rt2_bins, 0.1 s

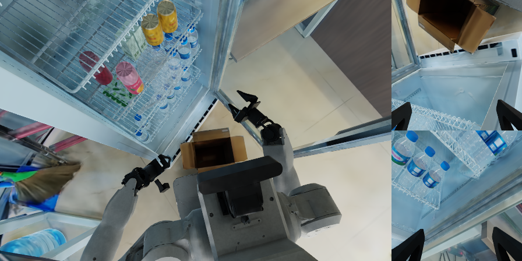R 441 -156 834, 87 46 -20, 45 -55 70, 71. L 258 221 697, 25 -47 -85, -30 79 -53, 89. Camera 169 86 1746, 19 -5 -98, -25 -97 0

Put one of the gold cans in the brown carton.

0 135 133 142 139 127 131 51 126 127 118 123 126 127 3
